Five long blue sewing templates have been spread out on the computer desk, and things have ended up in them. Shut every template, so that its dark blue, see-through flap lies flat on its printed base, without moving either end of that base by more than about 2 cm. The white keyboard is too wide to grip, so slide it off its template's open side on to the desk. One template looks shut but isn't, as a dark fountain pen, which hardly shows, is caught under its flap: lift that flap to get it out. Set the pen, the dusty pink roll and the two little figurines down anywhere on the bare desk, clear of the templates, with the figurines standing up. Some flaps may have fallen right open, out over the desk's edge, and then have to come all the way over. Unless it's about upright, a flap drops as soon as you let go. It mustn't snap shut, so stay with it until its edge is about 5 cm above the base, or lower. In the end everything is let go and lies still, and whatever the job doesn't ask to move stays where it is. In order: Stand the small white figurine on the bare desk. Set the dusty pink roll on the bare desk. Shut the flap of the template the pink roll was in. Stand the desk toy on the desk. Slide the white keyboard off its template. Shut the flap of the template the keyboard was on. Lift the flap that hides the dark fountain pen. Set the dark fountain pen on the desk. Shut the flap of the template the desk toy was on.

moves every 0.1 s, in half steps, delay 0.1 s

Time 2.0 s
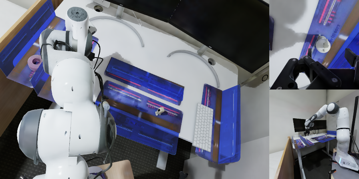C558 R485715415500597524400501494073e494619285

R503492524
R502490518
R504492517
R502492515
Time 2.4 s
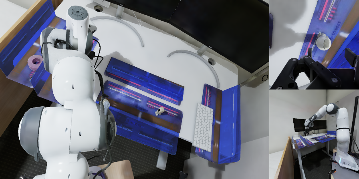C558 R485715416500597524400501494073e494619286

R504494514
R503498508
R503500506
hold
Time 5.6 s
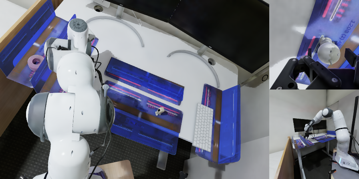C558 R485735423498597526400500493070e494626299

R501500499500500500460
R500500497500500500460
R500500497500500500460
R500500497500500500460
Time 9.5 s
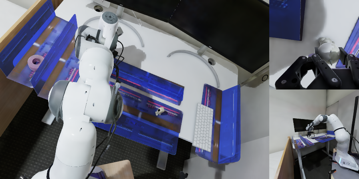C558 R520735442503597525401500513047e502638313

R501498499500500500523
R501498499500500500523
R501498499500500500515
R500500497500500500506
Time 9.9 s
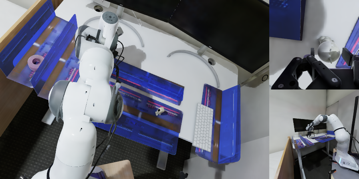C558 R520735443503597526401500513070e502638313

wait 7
R501472493
R499444489
R492412479
R486390468496500502500
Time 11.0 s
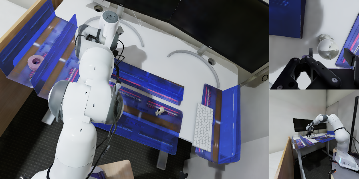C558 R520730443503596528401500513069e502636311

R445398442489502509500
R408414420485504516500
R376434404483506522500
R361450394481510524500
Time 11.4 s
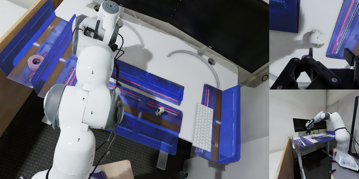C558 R510716437497597525401494512069e500630304

R357456390480512525500
R358458388479512524500
R356458400479514524495
R354458414477514525495
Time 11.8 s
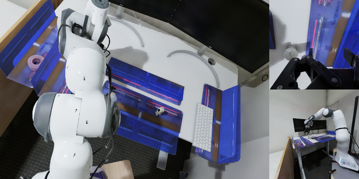C558 R488709425485597518403482515068e497624296

R357464441480514525495
R362470465480512522500
R390482484482512516500
R415486499485510514500
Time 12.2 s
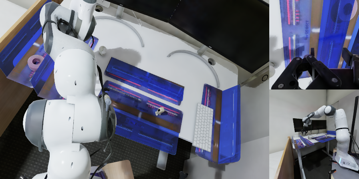C558 R466704419474596513406472520063e494622293

R442490507488510511500
R458494511488508508500
R475498510488508505500
R483500507489506503500
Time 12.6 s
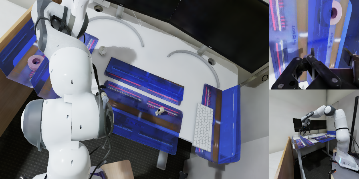C558 R459703420471595511408469522063e493623294

R489500503490506502500
R492500500490506502500
R493498499490506502500
R493498499490504502500
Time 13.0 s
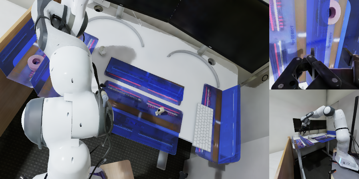C558 R459703420470595510408469523063e493624295

R493498502493504502500
R496500504
hold
hold
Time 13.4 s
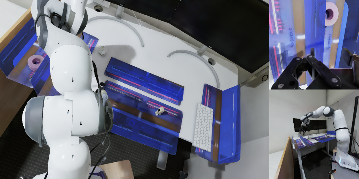C558 R458703420470595508409469526063e493624297

hold
R503500497
R503498497
R501498496
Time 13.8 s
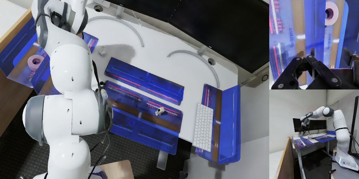C558 R458703421470595508409469526063e492625297

R501498496
R501498496
R501498496
R500522497
R498546496
R497570497
R497586503
R517578502506498500489
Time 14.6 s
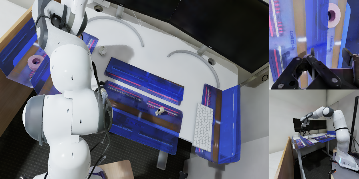C558 R458709419470595506409469527063e492625298

R537564498507498501489
R562542491509498505482
R580526486510498509490
R588524480511498512482
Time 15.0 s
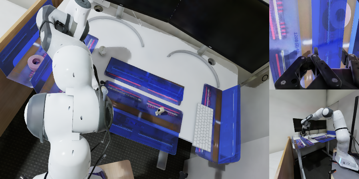C558 R463717419468594506410467528041e494626298

R591528474512498514490
R578538473512498514504
R562546476513498512509
R548550479512498508512
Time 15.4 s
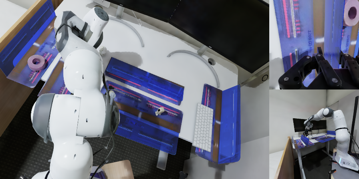C558 R475721416459591508413459527042e497625297

R540550482510498504500
R535548485508498500508
R532546488508498500500
R528546493507498498500
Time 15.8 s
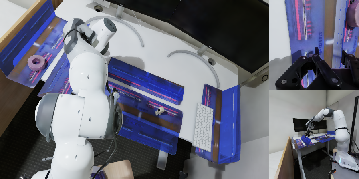C558 R480728414457590509414456526048e499625297

R527548494507498498500
R530546497507498498500
R534542498507498498500
R541530496507498498500
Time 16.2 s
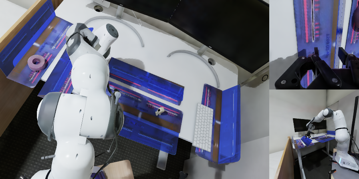C558 R483733412457590509414456526048e500625297

R548522495508498497500
R546514493508498497500
R544510494508498497500
R529508494506498497500
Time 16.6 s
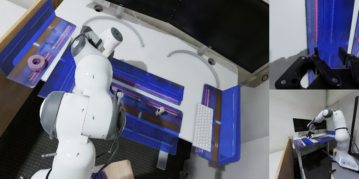C558 R489735411457590510414456526048e501625298

R518506495506498497500
R510506495506498497500
R507506495506498497500
R507506495506498497500
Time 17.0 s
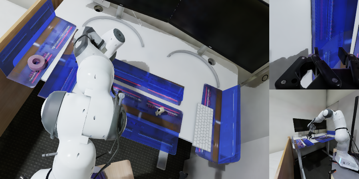C558 R491735411457590510414456526048e502625298

R507506495506498497500
R506504497
R503502497
hold
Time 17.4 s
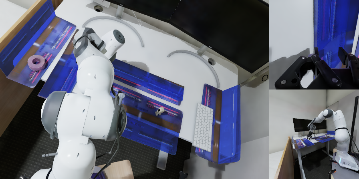C558 R492736411458590511414456525048e502625297

hold
hold
hold
hold
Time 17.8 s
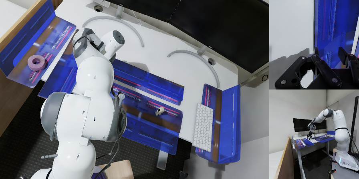C558 R491735411458590512413456524048e502624296

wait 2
R496470502500498500500
R492440500501496499500
R452426500508482488500
R413424495512470478500
R378446486515458468505
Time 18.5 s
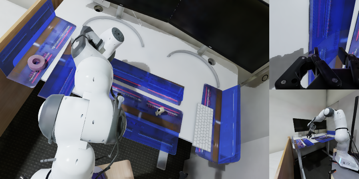C558 R487727412460591514411458517048e500623293

R359470483519452461505
R356490483522452458500
R363498484523454456500
R372502487522456458500
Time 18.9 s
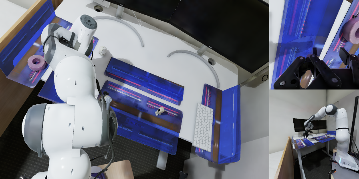C558 R464723410474595516404476487053e493620288

R381502492522458461500
R408518495518468468500
R433534499514478475500
R468544503509488484500
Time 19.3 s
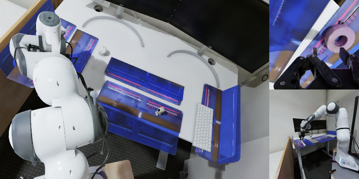C558 R446724407486597522406495465053e489620287

R489550509505496488500
R501538514503500494500
R505526515
R504514514
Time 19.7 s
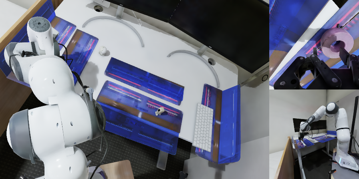C558 R444729407488597523408498462053e487621289

R505508512
R505506512
R505506512
R503506511
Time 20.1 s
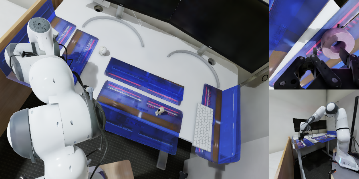C558 R444730407489596524408499462053e487621289

R502506510
R499502510
R496500507
R496498504
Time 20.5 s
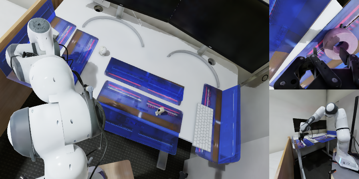C558 R445731408490597524407500463053e487621290

R497498503
hold
hold
hold
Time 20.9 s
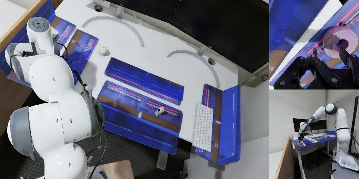C558 R444730409490596524407499463053e487622291

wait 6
R500506500
R500512503
R499520504
R497524506
R498524509
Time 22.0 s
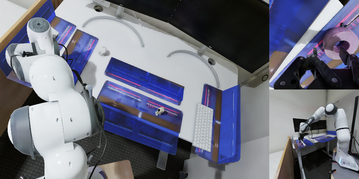C558 R444732408490597523407500463053e487622292

R496524510
R495522512
R495522512
R494522513
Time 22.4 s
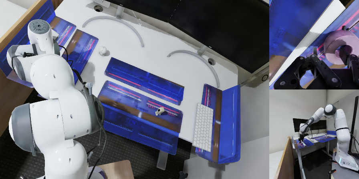C558 R444736408491597522407500463053e487623294

R494522513
R495516512
R495510512
R496504510
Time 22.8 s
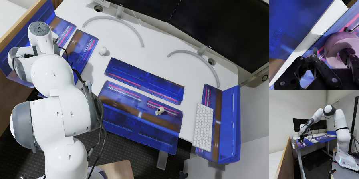C558 R444739409491597522407499463053e486624295

R496500510
R496498510
R496498510
R496500507
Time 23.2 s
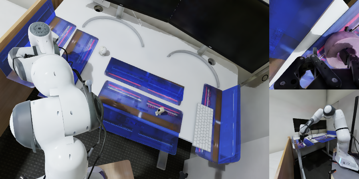C558 R444739409490597523407499463053e486624295

R499500504
hold
hold
hold
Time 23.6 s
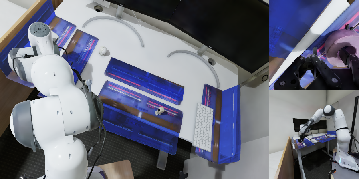C558 R444739410490597524407499463053e486625296

hold
R500500497499500499460
R500500497499500499460
R500500497499500499460
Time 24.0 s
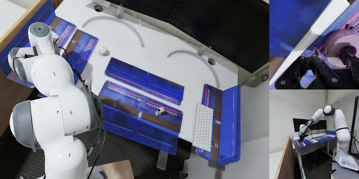C558 R444739410490597524407500463040e486625296

R501500499499500499461
R501500499499500499470
R501500499499500499476
R501500499499500499477
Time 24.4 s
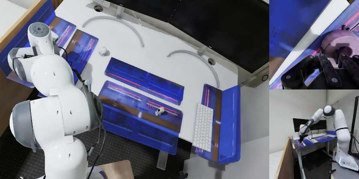C558 R444739410490597524407500463023e486625296

R501500499499500499477
R501500499499500499477
hold
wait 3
R501470499500504500490
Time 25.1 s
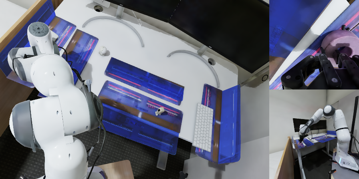C558 R444739410491597524407500463023e486624295

R501438499500510500490
R528400490501518501490
R555372475501524501490
R601394454501528501490
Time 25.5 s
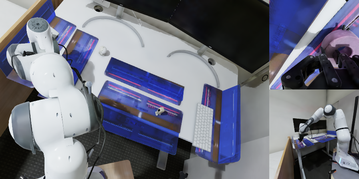C558 R445732411492597524405500468023e487623293

R634428435501528501490
R654468418500528503490
R664494408500526503490
R662502407500524503490
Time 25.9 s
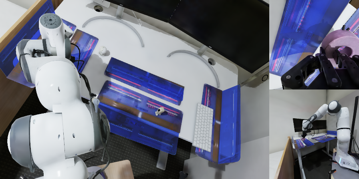C558 R465721406497597525402502483023e490618281

R657500410503522506490
R654496413506520505490
R653494417507518504490
R648502423509518502490
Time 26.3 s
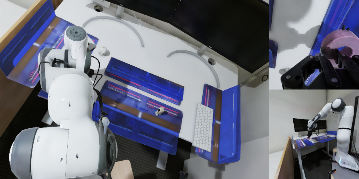C558 R490722395501598522400502497023e494614271

R641510428510518504490
R606542442510512504490
R576568455510508504490
R535580473509502502490
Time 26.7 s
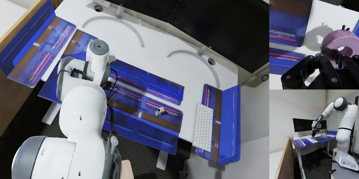C558 R512725386503597522400501508023e497613265

R512578487509498502490
R500564497507496501490
R500548503507496501490
R500528506507496501490
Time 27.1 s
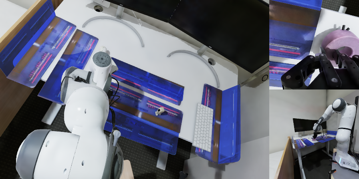C558 R515737382503598522400501510023e498614268

R500514506509496502490
R499504504509496502490
R499500504510496501490
R499500504510496501490
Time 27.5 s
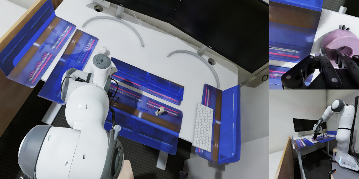C558 R515739383503598522400501510023e498614270

R499500501507496501490
R499500499506496500490
hold
hold
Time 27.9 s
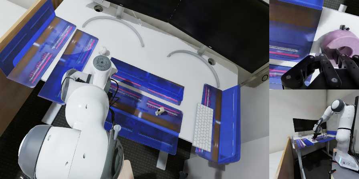C558 R515739383502597525400500508023e498614270

R500496497
R500496497
R500494497
R500496497
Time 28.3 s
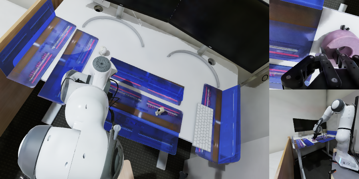C558 R515739383502597526400500508023e498614270

hold
hold
hold
hold
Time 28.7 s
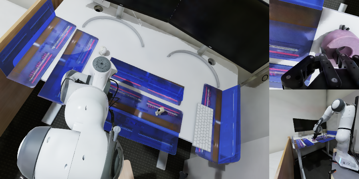C558 R515738383503597526400500508023e497614269

hold
R500500500499500501520
R500500500499500501520
R500500500499500501520
R500500500500500500512
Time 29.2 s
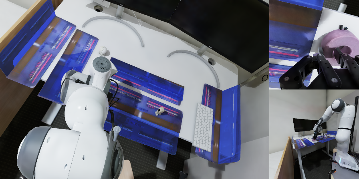C558 R515738383502597526400500508040e497614269

hold
hold
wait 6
R500472497
R500442492
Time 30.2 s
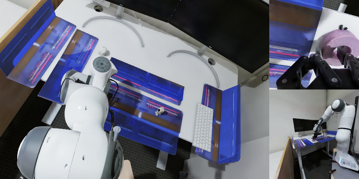C558 R515738383502597526400500508043e497614268

R490410493499502501500
R481386494
R442398526495504509500
R404422553492508512500
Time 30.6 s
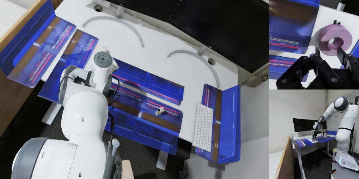C558 R513725383501596526400499507043e496613263

R372448582490510518505
R356470599488512519505
R354480611487512520506
R359486618487514520500
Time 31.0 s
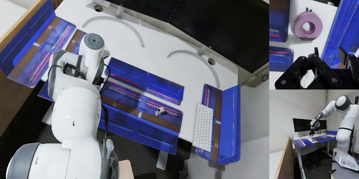C558 R493715393493597524401491509048e495613265

R362488620485514519500
R362486620484514521500
R360484622484514521500
R358482622486514522500
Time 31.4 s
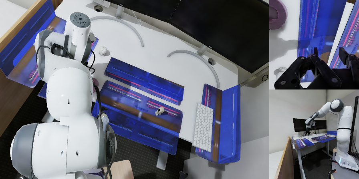C558 R472711407485597520403482514050e493617279

R356482623487514520507
R355484622485512519507
R352486617485512519506
R349486614484514521500
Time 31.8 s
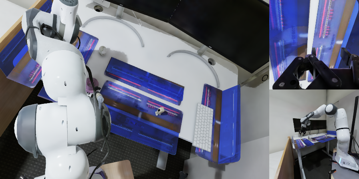C558 R452706421476596517405473518058e489624294

R350490604485514519500
R353494594485514519500
R378500576488512516500
R400504560489510512500
